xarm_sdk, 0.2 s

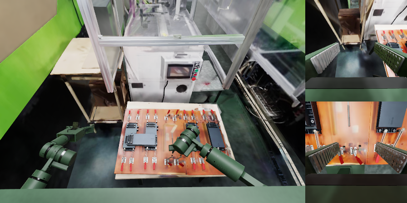R 469 -171 102, 14 0 -99, -3 -100 0, 85. L 604 413 202, 74 0 -67, -2 -100 -1, 85. Base. Camera 113 4 984, 66 -1 -75, -1 -100 0
right.set_servo_cartesian([469.1, -171.5, 102.2, -180.0, -7.9, -1.9])
right.set_gripper_position(850)
left.set_servo_cartesian([604.2, 413.2, 201.9, -178.7, -48.1, -1.9])
left.set_gripper_position(850)
base.move(0.0, 0.0, 0.0)

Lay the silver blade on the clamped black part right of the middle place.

right.set_servo_cartesian([469.0, -171.7, 102.5, -179.9, -8.0, -1.9])
left.set_servo_cartesian([604.1, 413.3, 201.8, -178.7, -48.1, -1.9])
base.move(9.7, 2.4, 0.0)
